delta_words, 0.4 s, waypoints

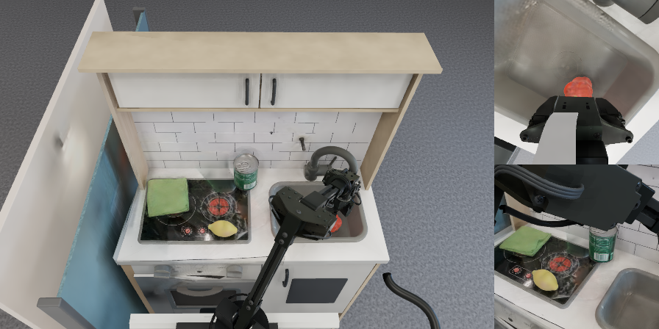R 234 845 491, -1 100 0, 85 1 53, 51. Camera 857, 1 79 61, 100 -1 0

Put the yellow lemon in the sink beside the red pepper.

R left 43 up 51 near 6 tipaway 1 ccw 13 tipright 1 open 1
